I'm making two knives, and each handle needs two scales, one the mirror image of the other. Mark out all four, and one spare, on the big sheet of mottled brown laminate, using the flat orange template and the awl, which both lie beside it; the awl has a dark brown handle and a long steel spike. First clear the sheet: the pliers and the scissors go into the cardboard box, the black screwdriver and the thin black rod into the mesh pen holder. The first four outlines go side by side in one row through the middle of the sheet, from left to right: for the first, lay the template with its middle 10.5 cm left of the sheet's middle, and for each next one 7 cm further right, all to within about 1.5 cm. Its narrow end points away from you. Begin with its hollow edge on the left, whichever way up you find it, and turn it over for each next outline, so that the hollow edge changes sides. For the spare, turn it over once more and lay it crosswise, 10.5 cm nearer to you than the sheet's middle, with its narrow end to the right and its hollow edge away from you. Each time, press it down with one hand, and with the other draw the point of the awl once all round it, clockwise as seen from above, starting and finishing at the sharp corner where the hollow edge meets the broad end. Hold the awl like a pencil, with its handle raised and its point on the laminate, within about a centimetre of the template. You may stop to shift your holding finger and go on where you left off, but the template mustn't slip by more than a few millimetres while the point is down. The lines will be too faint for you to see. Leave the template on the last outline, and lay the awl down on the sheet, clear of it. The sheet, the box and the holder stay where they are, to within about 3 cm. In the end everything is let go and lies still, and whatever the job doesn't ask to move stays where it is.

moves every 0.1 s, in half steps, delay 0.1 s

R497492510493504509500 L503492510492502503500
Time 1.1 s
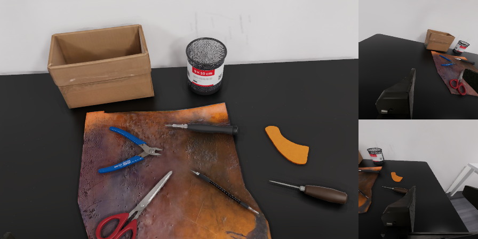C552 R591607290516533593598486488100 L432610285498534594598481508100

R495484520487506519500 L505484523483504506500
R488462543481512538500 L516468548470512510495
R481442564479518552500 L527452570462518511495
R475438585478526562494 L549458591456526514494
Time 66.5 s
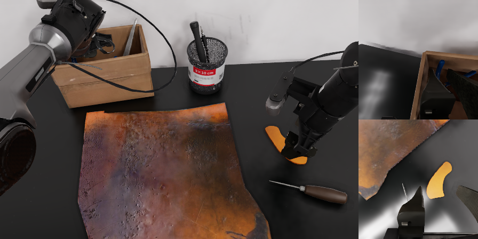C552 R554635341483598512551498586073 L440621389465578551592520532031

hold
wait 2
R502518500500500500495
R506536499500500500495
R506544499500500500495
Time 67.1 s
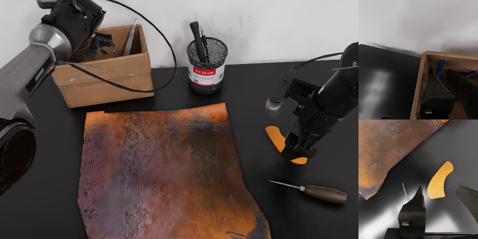C552 R554637341482598511551499586069 L440621389465578551592520532031

R506544499
R504540501
R504540503
R504530503
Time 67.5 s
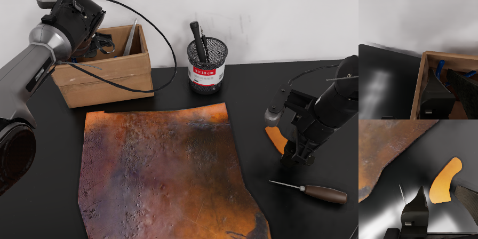C552 R554644340482598511551500586067 L440621389465578551592520532031

R502520500
R502514498
R504508499
R504510499500500498495
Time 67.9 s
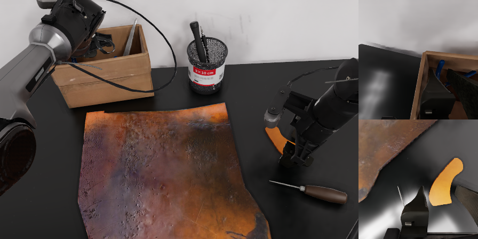C552 R554644341482598511551500586067 L440621389465578551592520532031

R504510499500500498495
R504510499500500498492
R504510499500500498492
R504510499500500498492
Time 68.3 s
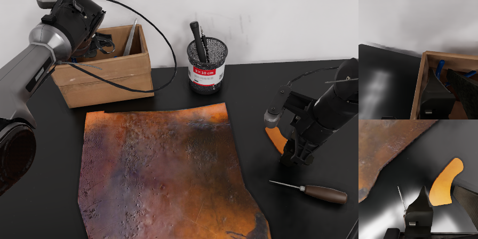C552 R554644341481598511551500586057 L440621389465578551592520532031

R504510499500500498492
R504510499500500498492
R504510499500500498492
R504508499500500498492
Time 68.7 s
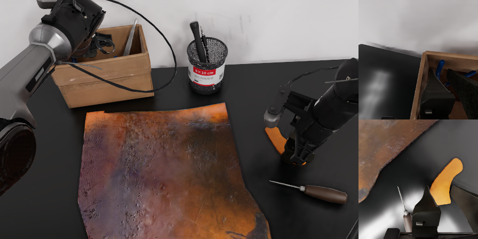C552 R554644341481598511551500586047 L440621389465578551592520532031

R504508499500500498492
R502508498500500498495
R504508499500500498495
R504508497500500498506
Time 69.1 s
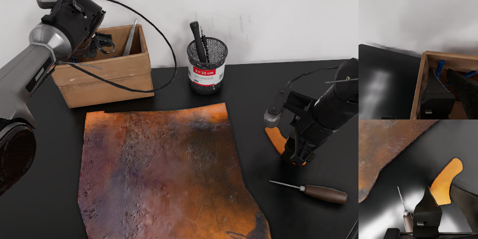C552 R554644341481598511551500586046 L440621389465578551592520532031

R502508498
R502508498
R504508499
R504508499
R502508498
R503508496
R504508499
R502508498
R503508496
R503490496 L508482489
R503472496 L515462478
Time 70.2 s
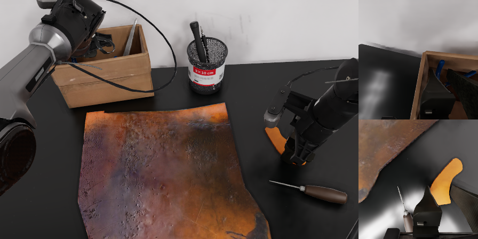C552 R554644341481598511551500586046 L440620389465578552592520532031

R491444493501518510500 L523432463502500488500
R477418489501534522500 L533414452503498480500
R452396480501550538500 L547432434494496457500
R433388473498558548500 L561460417484496439500
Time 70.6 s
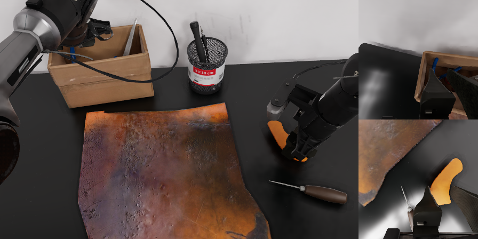C552 R551633340474595517565505576046 L445605381475582552594506534031

R422386465493558554500 L578492401473496428506
R414386460489556555500 L585510392467498427506
R411386454486552559500 L590514387465498429505
R410388452484550560500 L592510387465498431500
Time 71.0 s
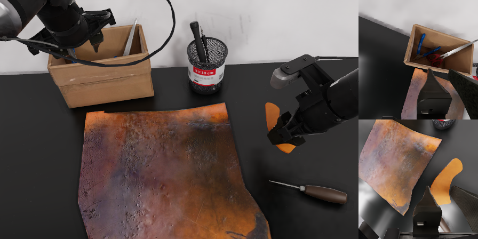C552 R541619335457587524581525554046 L457604366505592540590479538038

R412386448480546562500 L596500386465498431500
R414384446478542564500 L598492386464498433500
R419382441475538565500 L596480388465498431505
R422382437473536565500 L595472389465496431505
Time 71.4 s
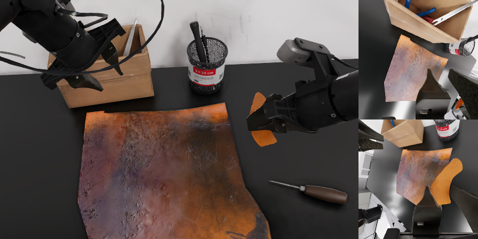C552 R527602327436571530577560524046 L475602345543588522574452548042

R426382434469532567500 L593462393467494431505
R430382432467528568500 L590454397467494431500
R436382431463524570500 L585444402465492429500
R441382430461522569500 L581436408465490427500
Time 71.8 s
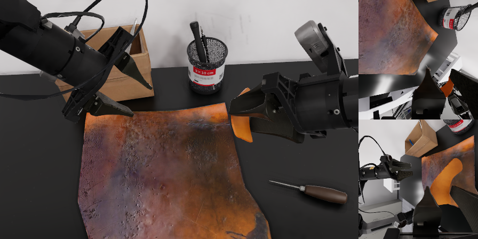C552 R519588320422554533557582501046 L487595331569572512553439559045

R448390433459518567500 L571428417466488425505
R454396437457514563500 L564422426466486423505
R462420453463508552500 L554422441466482425505
R468440464470504540500 L545424451467480427500
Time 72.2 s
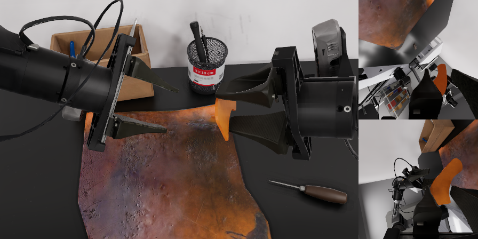C552 R511574312412533533524593473046 L499582317593537510517438576051

R479462473483500524500 L534442470471484442500
R487472478494496513500 L531460482477490457500
R492474483499496508500 L521478491487496474500
R494476483501496506500 L513490494494500487500
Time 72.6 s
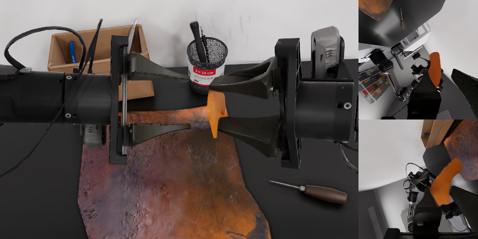C552 R510573311410530533519592467046 L503575315597518514498445583052

R494476483503494506500 L507496493497502494500
R494476483503494506500 L505500493
R494480487503496504500 L505500493
R495488491 L505500493
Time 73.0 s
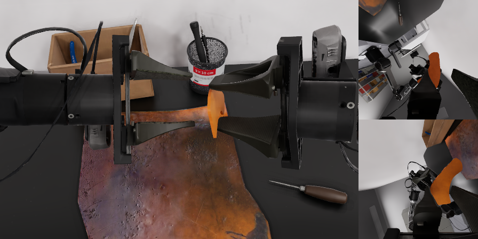C552 R509571310409528532518593467046 L503575315598517514497445583052

R497492496 L503500494
R498496500 L503502496
hold
hold
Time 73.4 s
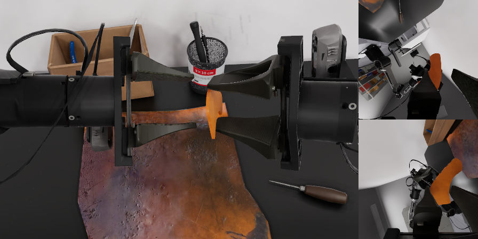C552 R509570309409527531517593468046 L504575314598516513498445584052

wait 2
L512506504498500498500
L525510507497500496500
L533512510497500496495
L537514513497498496495
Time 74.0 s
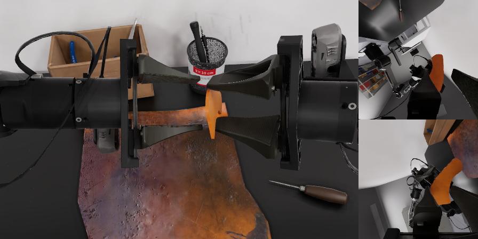C552 R509570309409527531517593468046 L507576314598513511498447585050

L532510516
L528504516
L516500514
L507496511
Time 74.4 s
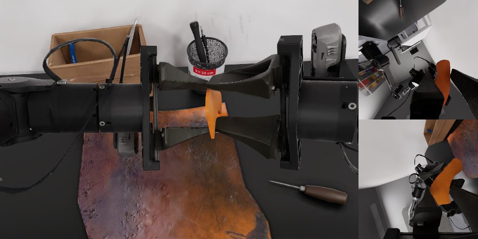C552 R509570309409527531517593468046 L512578315599512511497449586048

L501496510
L501498510
L501496510502498502460
L501496510502498502460
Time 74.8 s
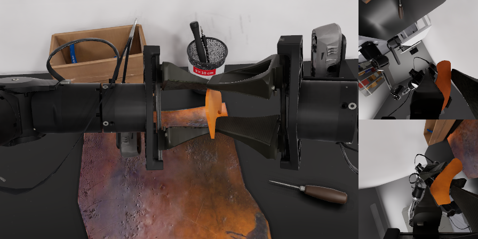C552 R509570309409527531517593468046 L512577316598512512496448585031

L501500504500498502467
L500504500500500502472
L500504500500500502472
L500504500500500502472
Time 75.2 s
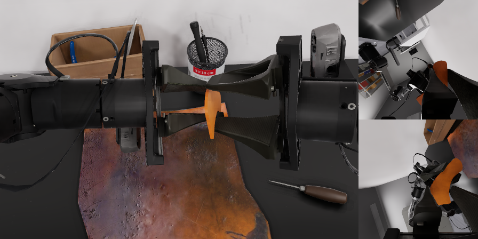C552 R509570309409527531517593468046 L512577316598512513496447585029

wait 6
R500500500500498500522
R502500500500498502523
R500500498500498502513
L498494500
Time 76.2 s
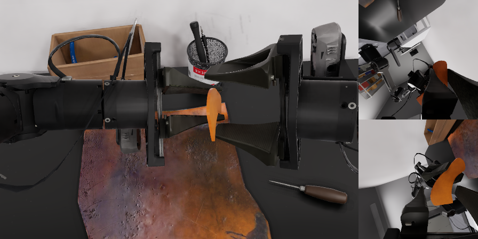C552 R509569309409527531517594469068 L512578316598514512497447585029

R519498492 L498494500
R538494487 L498494500
R553496483503500494500 L493514493500504512490
R559500480508498489500 L487532488501508526490
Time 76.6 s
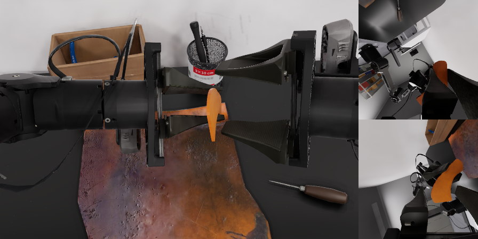C552 R515567308409526532517594471068 L512579315598517511500448585029

R556530491524492469500 L476572481500514548490
R550556503537488452500 L466600479500514564490
R547582512544482439500 L452618482499514572490
R548592520547478436500 L441626486498512576490
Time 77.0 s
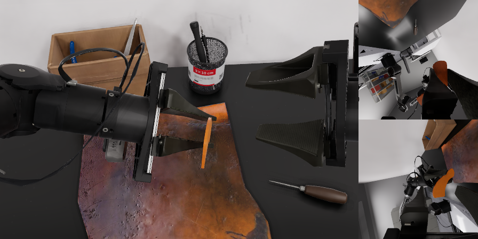C552 R522573308413538532536592487068 L508593311590544502521452585029

R551600527545474433500 L432624493502510577490
R556604532541472433500 L425624500504510577490
R563604530539468433500 L414616511510508576490
R565604531537464432500 L407608520512508576490
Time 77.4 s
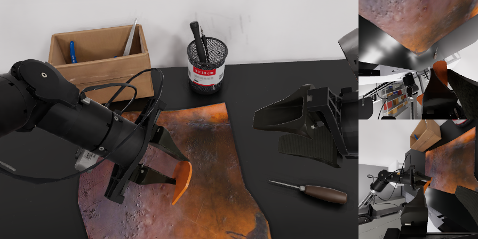C552 R530591311427563528568570519068 L494615309560580496547469582028

R569602527535460434500 L401594533518508575490
R571600526531456435500 L399584545523510574490
R574596522528452437505 L399570559531512573490
R574594520526448439505 L402560568535514571490
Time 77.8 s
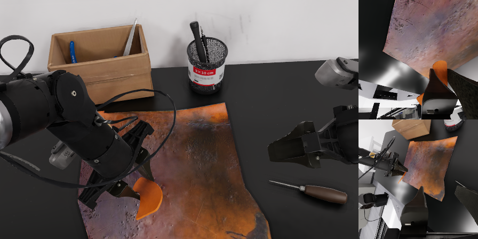C552 R539604313443578523578544545070 L480628313528596500561482577028

R576590518522444442500 L413544581541520568490
R577588516519440444500 L422534591544524564490
R577584514515436446500 L443526595545530558490
R575582512513434447500 L459522594543534554490
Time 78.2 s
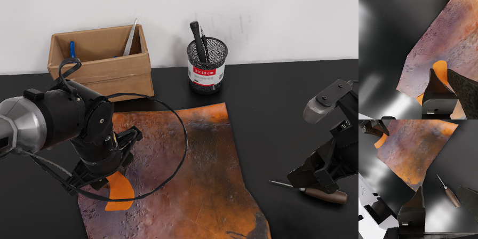C552 R550619315461591515566516573072 L466636324492598518575494566028

R569578511510434453500 L480522574533532541490
R563574510508436457500 L495524554525526527490
R547560510504448468500 L504524533514516514490
R531546508501460476500 L506526519509510505490
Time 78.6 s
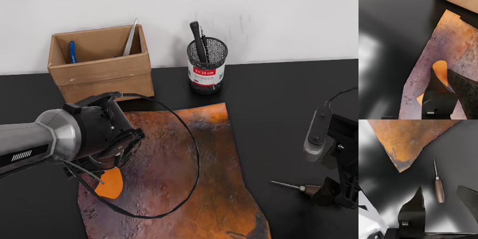C552 R560630315479597507539502592072 L462641333478591534585501553028

R517528508502476486500 L505518509504506501490
R509514507503488492500 L503510504
R503506506503496496500 L503502504
R501504506 L503500504
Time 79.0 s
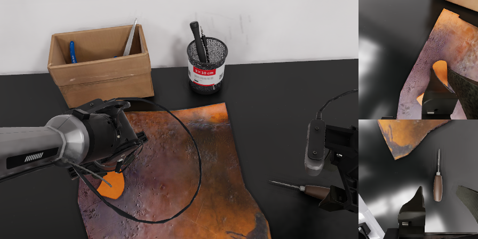C552 R562633315482598505530501595072 L463643334478591535585501552028

R501504506
R503506504
R501504504
hold
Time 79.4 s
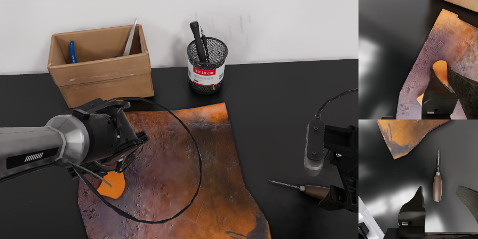C552 R562633316483598505529500596072 L463643334478591536586500552028

hold
hold
hold
R504518503500500500490 L498502498500500500523
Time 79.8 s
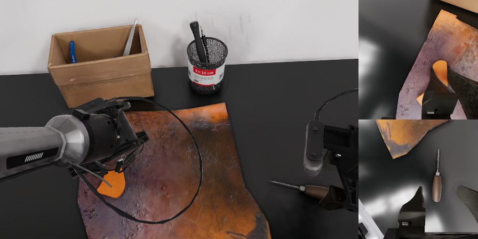C552 R562634316483598506529499596072 L463643334478591536586500551028

R508536503500500500490 L500500498500500500523
R510548503500500500486 L500500500500498500520
R510550499500500500491
R508548497 L500480500
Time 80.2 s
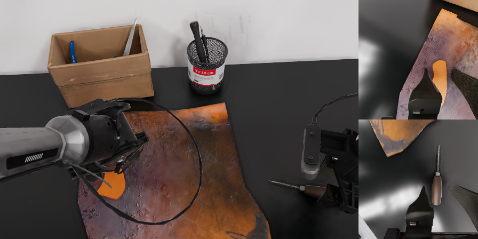C552 R563640317484599506528499596055 L463643334478591536586500551051

R504546497 L500462500
R503534496 L491452493496482487494
R503522494 L481450487489466474494
R503510494 L475470477479448461488
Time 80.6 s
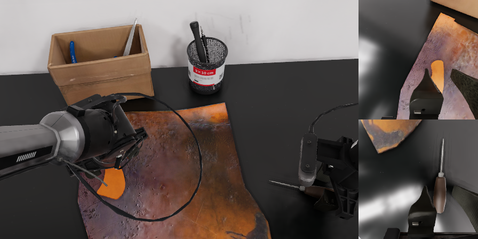C552 R563644317484598507528498596055 L462638333482593531580495560043

R503502492 L468488470470438454491
R505502493498502500460 L480500467465436447486
R505504493498502500460 L492502471463438443490
R503504492498500500460 L506496483466442437487
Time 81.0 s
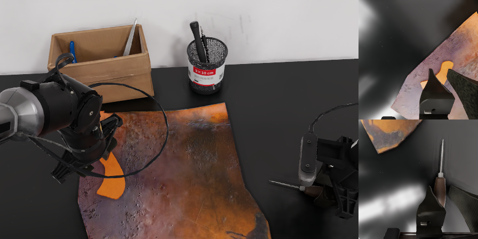C552 R563644318484598507528498596022 L458638329498599512554491583028

R503504492498500500479 L517494494468444433491
R503504492498500500479 L525492509473446430487
R503504492498502500479 L527486524477446428491
R503504492 L525484538483450429491
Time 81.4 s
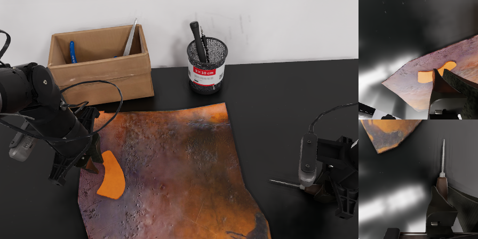C552 R563644318484598507528498596022 L460638329531595502520492598012

R503504492 L524484550485452429495
R503504494 L523496543489462444493
R503504494 L520506535490472456500
R501502494 L515504520493486475500
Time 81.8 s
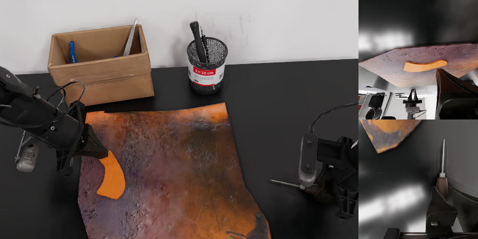C552 R563644318484598507528498596022 L463638336557582506494497600000

R501502494 L511498511498494486500
R501502494 L505490507501500492500
R503502494 L503488504501500494500
R501502494 L503490504
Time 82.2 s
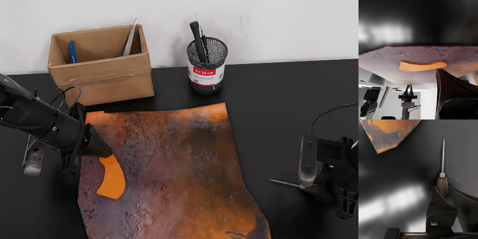C552 R563644318484598507528498596022 L464639337560579506491499600000

R501502494 L503490504
R501502494 L502492502
R501502494 L502496502
R501502494
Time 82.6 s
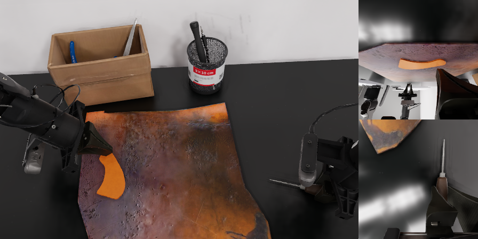C552 R563644318484598507529498596022 L464638337562578506491499600000

R501502494
R501502494
R501502494
R501482494
R501462496
R493442525500518502490
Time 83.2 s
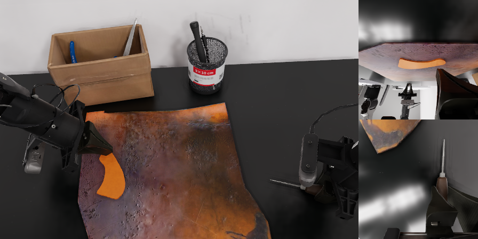C552 R564643316484599506529499596022 L464638337562578506491499600000

R484424556506538503490
R471426599508556503490
R460436618508564503490
R451456627506568503490
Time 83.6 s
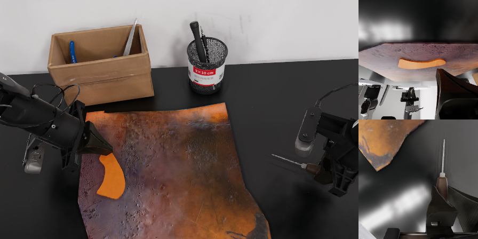C552 R561634328486598512553497585022 L464638337562578506491499600000

R447474624503570504490
R444490622501570504490
R440500619501572506490
R444516604501568504490
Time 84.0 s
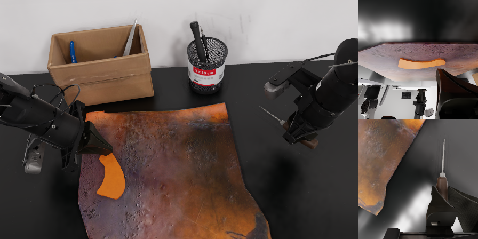C552 R553634348490598517582498558022 L464638337562578506491499600000

R448528590499562504490
R462532558500544502490
R475530535500528500490
R485520518500512500490
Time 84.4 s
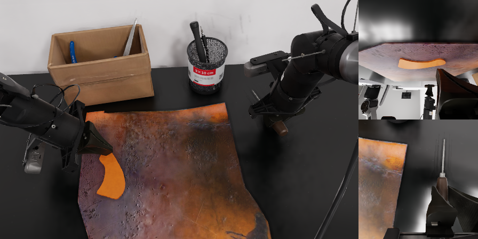C552 R547643357495599516595500531022 L464638337562578506491499600000

R488512517
R490502515
R491500511
R491500511504498501525
